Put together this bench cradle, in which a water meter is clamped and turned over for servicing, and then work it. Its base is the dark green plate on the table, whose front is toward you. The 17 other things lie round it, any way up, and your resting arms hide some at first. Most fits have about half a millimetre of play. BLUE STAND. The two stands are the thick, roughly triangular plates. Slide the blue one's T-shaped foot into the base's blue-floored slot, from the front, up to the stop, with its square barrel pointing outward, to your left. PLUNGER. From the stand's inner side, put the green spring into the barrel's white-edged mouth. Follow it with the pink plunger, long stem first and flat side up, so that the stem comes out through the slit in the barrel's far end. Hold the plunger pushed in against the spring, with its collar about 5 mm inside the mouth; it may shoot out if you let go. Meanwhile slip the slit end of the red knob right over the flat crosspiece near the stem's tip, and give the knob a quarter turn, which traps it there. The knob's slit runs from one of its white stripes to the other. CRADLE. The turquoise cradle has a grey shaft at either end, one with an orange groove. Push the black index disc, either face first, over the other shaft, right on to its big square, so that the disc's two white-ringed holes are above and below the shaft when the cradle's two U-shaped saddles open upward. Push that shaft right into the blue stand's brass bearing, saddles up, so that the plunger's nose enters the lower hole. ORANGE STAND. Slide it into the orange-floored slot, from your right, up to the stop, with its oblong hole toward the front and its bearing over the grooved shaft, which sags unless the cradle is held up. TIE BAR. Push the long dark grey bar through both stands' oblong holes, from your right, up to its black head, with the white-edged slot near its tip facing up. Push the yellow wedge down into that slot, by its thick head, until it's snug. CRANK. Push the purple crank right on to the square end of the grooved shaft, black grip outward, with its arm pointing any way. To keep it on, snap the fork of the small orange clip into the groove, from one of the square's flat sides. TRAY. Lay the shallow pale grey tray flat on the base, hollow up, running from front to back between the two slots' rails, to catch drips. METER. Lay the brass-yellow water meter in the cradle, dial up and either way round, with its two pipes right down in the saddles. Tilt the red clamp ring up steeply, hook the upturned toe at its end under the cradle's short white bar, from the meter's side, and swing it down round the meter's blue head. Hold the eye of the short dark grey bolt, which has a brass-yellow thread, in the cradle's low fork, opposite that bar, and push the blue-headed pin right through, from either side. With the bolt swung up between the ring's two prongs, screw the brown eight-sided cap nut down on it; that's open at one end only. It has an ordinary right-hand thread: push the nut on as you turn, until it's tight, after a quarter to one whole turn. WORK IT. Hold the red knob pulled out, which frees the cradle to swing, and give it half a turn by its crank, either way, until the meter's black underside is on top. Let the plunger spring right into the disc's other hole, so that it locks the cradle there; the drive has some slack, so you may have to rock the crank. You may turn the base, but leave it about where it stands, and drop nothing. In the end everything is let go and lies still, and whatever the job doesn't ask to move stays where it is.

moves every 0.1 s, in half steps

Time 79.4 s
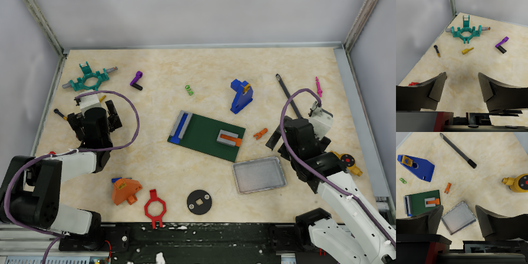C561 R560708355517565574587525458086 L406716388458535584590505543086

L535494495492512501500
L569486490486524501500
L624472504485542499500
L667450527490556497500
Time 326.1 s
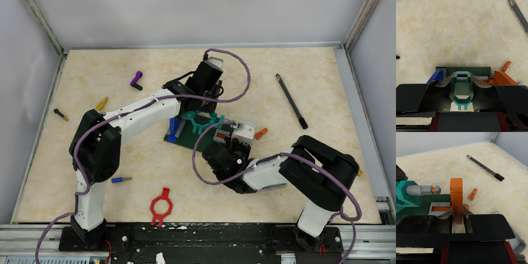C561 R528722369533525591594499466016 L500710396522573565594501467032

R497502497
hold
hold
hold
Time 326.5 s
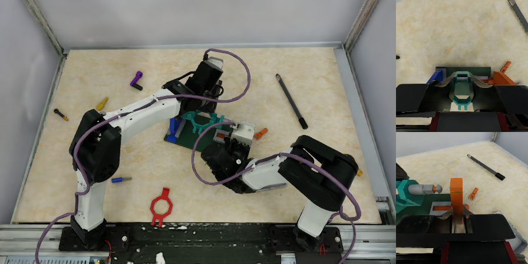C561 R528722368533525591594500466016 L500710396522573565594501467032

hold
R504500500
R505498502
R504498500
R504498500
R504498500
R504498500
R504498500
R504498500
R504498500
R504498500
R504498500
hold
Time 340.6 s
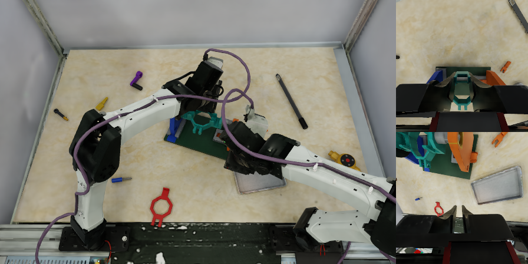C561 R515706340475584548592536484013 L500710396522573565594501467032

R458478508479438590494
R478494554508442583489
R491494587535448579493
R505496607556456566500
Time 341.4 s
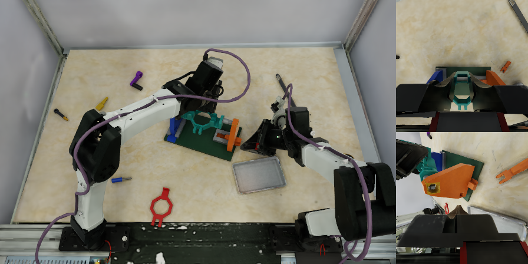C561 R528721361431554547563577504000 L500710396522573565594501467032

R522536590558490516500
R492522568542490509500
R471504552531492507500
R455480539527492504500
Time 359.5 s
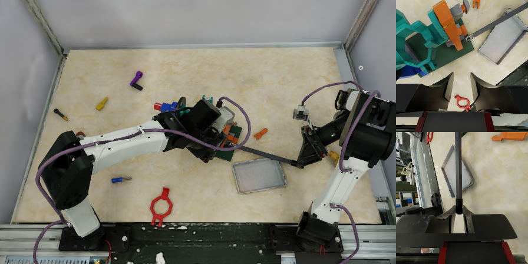C561 R568727347419554476525568569018 L501716355540586533569496427043

R492504486493500505490
R492504486493500505490
R493504488493500505490
R495504491495500504490
R496502495
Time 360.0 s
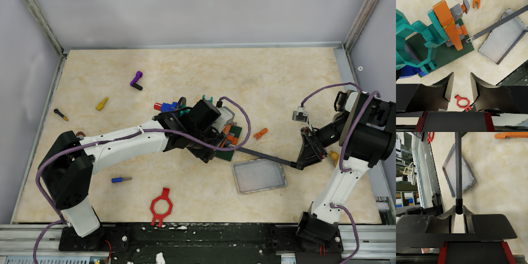C561 R568727346419553475524569569018 L501716355540586533569496427043

R496502495
R497502497
R497502497
hold
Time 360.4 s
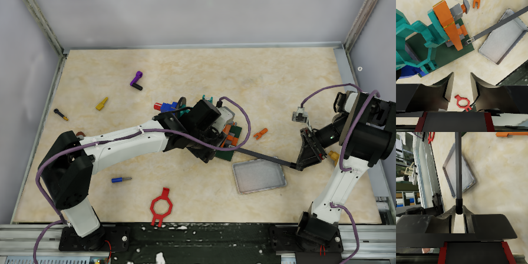C561 R568727345418552475523570568018 L501716355540586533569496427043

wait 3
R501492502
R500486506496500500490
R497488508498500501490
R492490514
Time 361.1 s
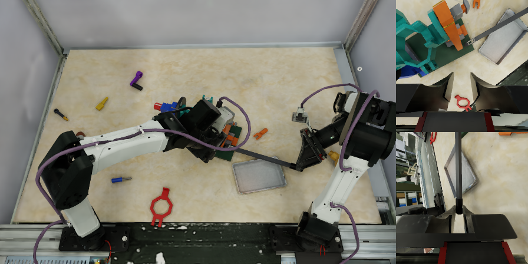C561 R567727344418551474523571566018 L501716355540586533569496427043

R494494517
R496494517
R496494517
R498494516
R498494518
R498494516
R498494516
R497496510
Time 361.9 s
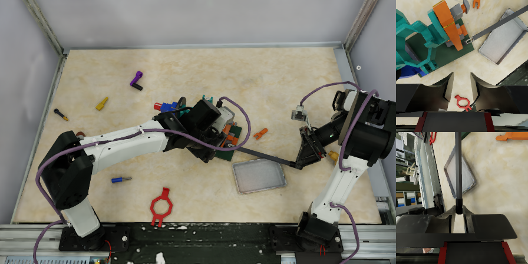C561 R567726346418551474523570567018 L501716355540586533569496427043

R498498505
hold
hold
hold
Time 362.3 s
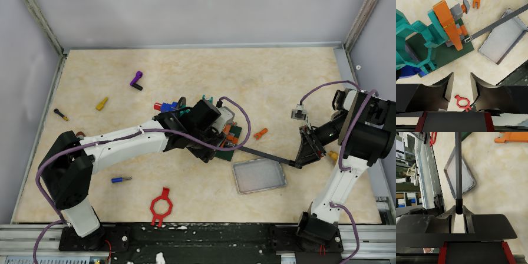C561 R567726347418551475523571567018 L501716355540586533569496427043

R496502501
R491502504502502499490
R485502506
R483504506
R487504505
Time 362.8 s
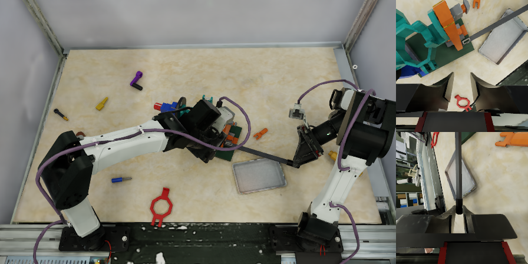C561 R564725347418550474523572565018 L501716355540586533569496427043

R488506507
R486506508506502500490
R487506510506502500490
R484506508508500499490
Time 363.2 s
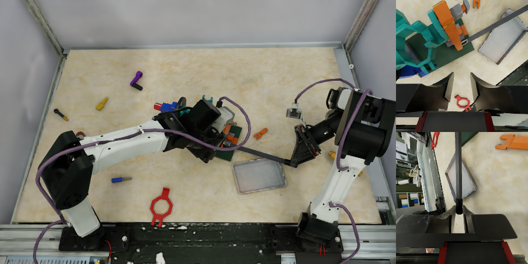C561 R563726347418550473523573565018 L501716355540586533569496427043

R481506507508500499490
R485506506508500499490
R491504504508500499490
R496504500508500499490
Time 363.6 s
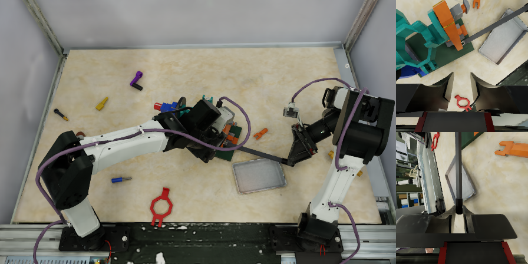C561 R561726348418550473523572565018 L501716355540586533569496427043

R497504499508500499490
R497504499508500499490
R499504498508500499490
R500504500508500499490
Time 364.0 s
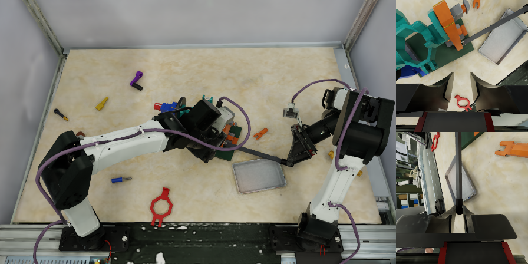C561 R560726348417550474523572565018 L501716355540586533569496427043

R503500501507498497490
hold
hold
hold
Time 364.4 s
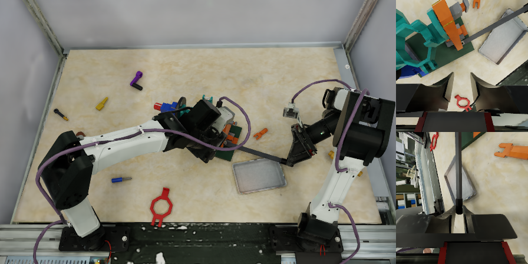C561 R560726348418551475524570567018 L501716355540586533569496427043

hold
R477502513500504500490
R454502524497508499490
R433502532496508501490
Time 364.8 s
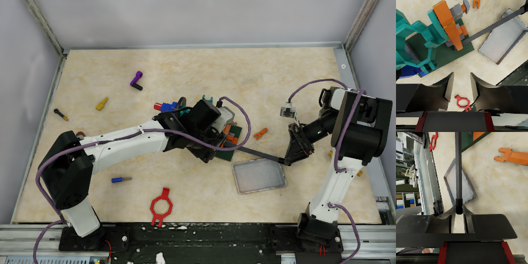C561 R557726350418552475523570568018 L501716355540586533569496427043

R425500533496508501490
R425500533494510502490
R428498534496510501490
R426498535496510501490
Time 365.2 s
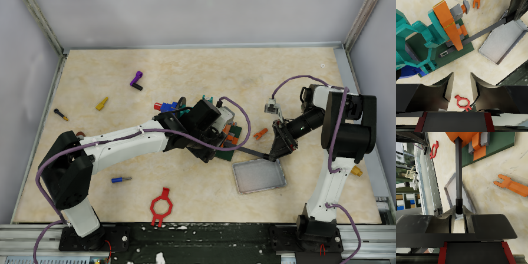C561 R546727353418552475523570568018 L501716355540586533569496427043

R428498534496510501490
R447496529496510501490
R453496529496510501490
R458494529496508501490
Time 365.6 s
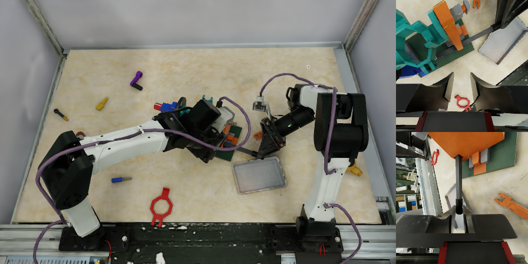C561 R538727355418551475524571566018 L501716355540586533569496427043

R458496529498508501490
R462496530501506502490
R466496528
R471494526503502501490
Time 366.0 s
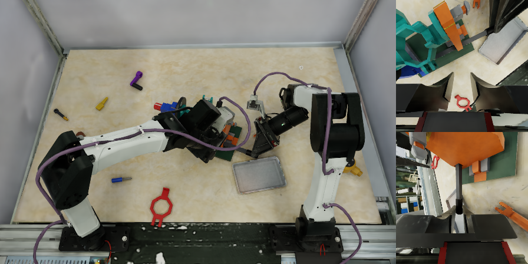C561 R534727356418551475525572565018 L501716355540586533569496427043

R469494525
R467496526505498502490
R470496522506498504490
R471494520
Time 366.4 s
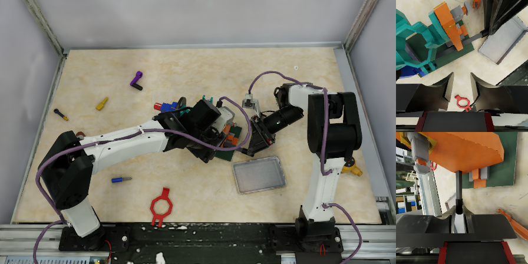C561 R531727358419552475524570567018 L501716355540586533569496427043

R478494515
R482494514
R484494513
R485494512
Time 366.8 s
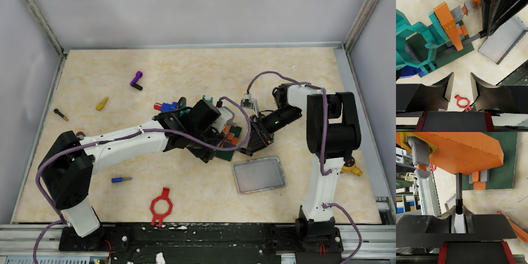C561 R530727358419552475524570568018 L501716355540586533569496427043

R485494512
R487494511
R487494511
R491494510
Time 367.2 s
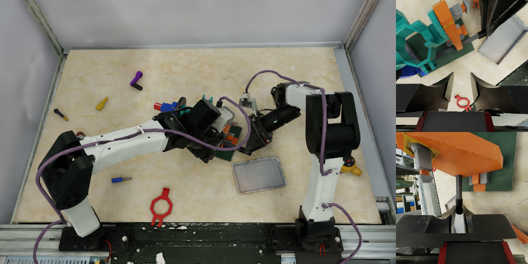C561 R529727359419553475524569568018 L501716355540586533569496427043

R494496507
R496498506
R498498505
R497498503
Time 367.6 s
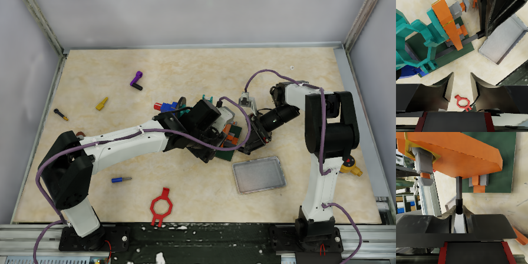C561 R528727359418552475524570567018 L501716355540586533569496427043

R499498503
R499498503
R501498504
R501498502
hold
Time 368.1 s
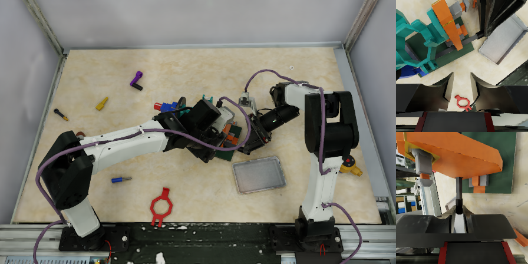C561 R528727359418551475524570567018 L501716355540586533569496427043

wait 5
R499498498499496498490
R499498496497494497490
R499498498496492495490
R502496499497492493490
R499498503499492492490
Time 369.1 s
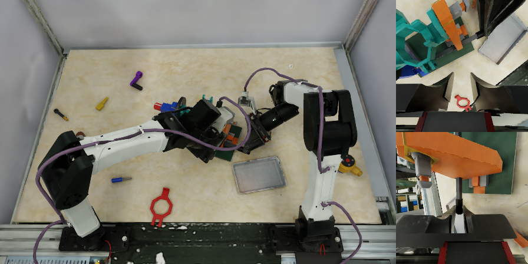C561 R528726360418551473523572566018 L501716355540586533569496427043

R499498503502492493490
R499498503502492493490
R500500500502494493490
R502500499502494493490
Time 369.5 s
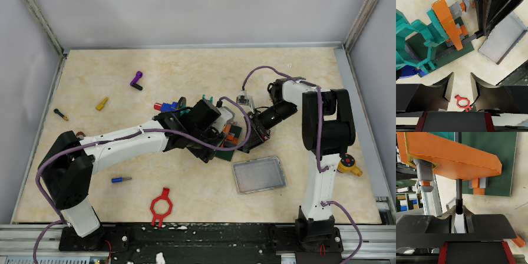C561 R527726361419552472523572566018 L501716355540586533569496427043

R503500497502496495490
R504500499502496495490
R503502497500496496490
hold
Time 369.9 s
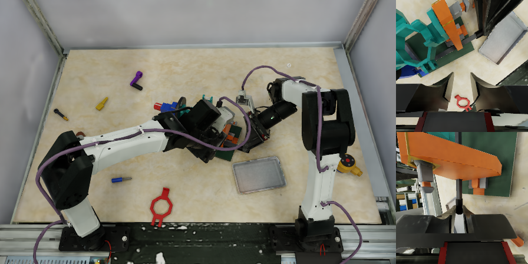C561 R527726361420553471523571567018 L501716355540586533569496427043

R503502497
R503502497
R503502497
R503502497
R503502497
R502502495
R502502495
R497502499
R494502502
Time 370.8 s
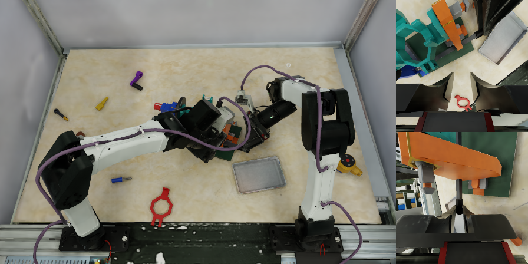C561 R527726361421553471522570568018 L501716355540586533569496427043

R491502504
R486502503
R483500506
R481500507
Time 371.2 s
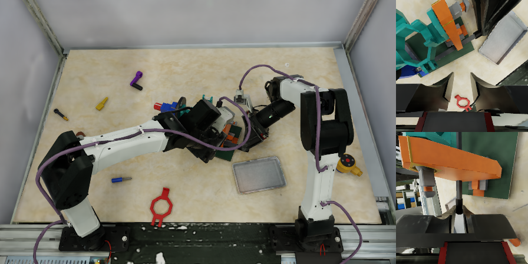C561 R526726361422554470522570568018 L501716355540586533569496427043

R478502509
R475502508
R477502507
R475502508501504502490
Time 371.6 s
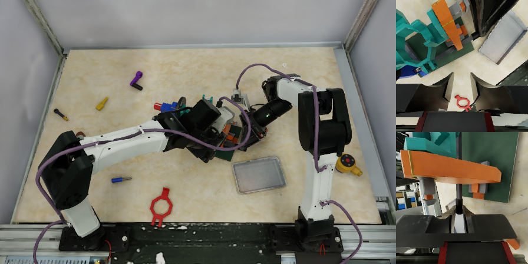C561 R525726362422555470523570568018 L501716355540586533569496427043

R473502508501502504490
R500500500500500500490
R500500500
hold
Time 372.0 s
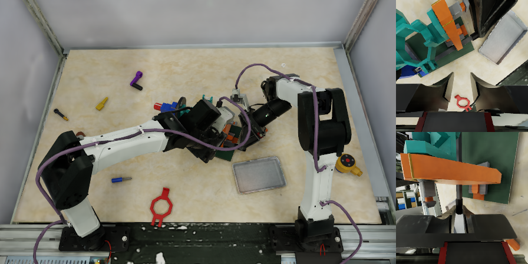C561 R524726362422555470523570568017 L501716355540586533569496427043

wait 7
R500500500500500500514
R500500500500500500512
R500500500500500500511
R501504502
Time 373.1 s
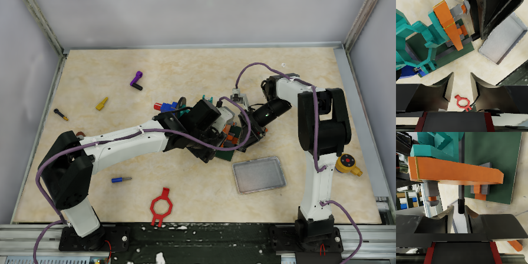C561 R524725361422554469522571566029 L501716355540586533569496427043

R501508504
R503508503
R501508504
R501508504
R526486511499504496500
R550466519493508494500
R571458528482542488491
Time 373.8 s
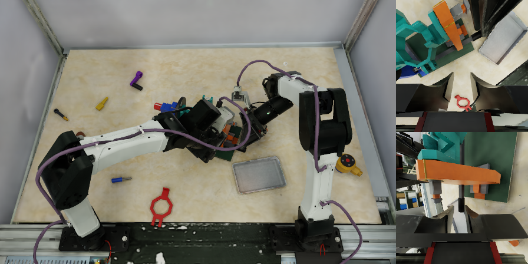C561 R526722364421554471524571567028 L501716355540586533569496427043

R585462527471576481491
R574492503460598485479
R553512492460608490485
R513530489468586495486
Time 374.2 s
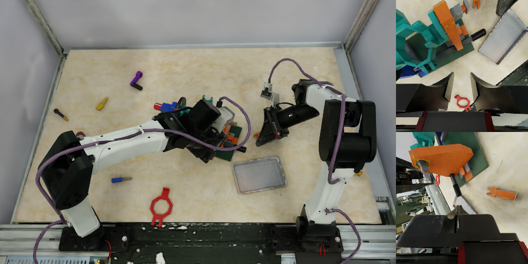C561 R538721361418557497552577536001 L501716355540586533569496427043

R479540491477564500500
R462528508490536502500
R457516517499518503500
R457500527505508502500
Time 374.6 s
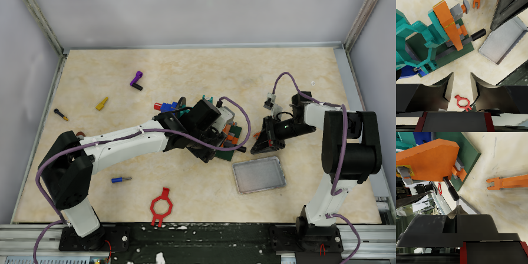C561 R533726359418557506557580519000 L501716355540586533569496427043

R461496526507506502500
R463496521503506501500
R465498520
R464500518503504501500
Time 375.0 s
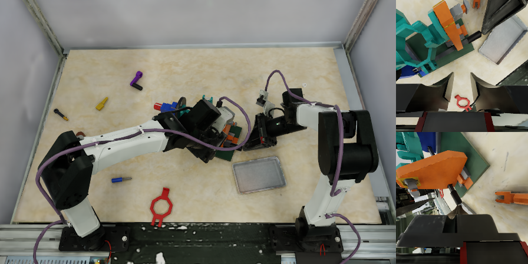C561 R527725362418557507557580520000 L501716355540586533569496427043

R464500518
R472500517504502500500
R480500514504500500500
R490502513
